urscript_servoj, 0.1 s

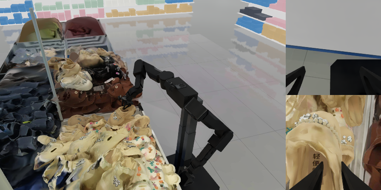R joints -78 77 109 -135 -84 -59 35, 441 -357 1046, 50 -11 -86, 2 -99 14, 32. L joints -43 -9 5 87 9 -6 2, 206 280 713, 71 -1 -70, -1 -100 0, 99. Torso joints 20. Base. Camera 901 1136 2191, -33 -77 -55, -92 40 0
servoj([-1.3682, 1.3524, 1.9104, -2.3477, -1.4580, -1.0291, 0.6149]) # right
rq_move(174) # right
servoj([-0.7589, -0.1606, 0.0867, 1.5104, 0.1516, -0.1035, 0.0267]) # left
rq_move(1) # left
set_torso([0.020])
set_base([0.000, 0.000, 0.0000])

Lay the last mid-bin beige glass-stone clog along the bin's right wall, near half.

servoj([-1.2018, 1.2690, 1.8668, -2.2649, -1.4738, -1.0476, 0.5125]) # right
rq_move(255) # right
rq_move(2) # left
set_base([0.000, 0.000, 0.0006])
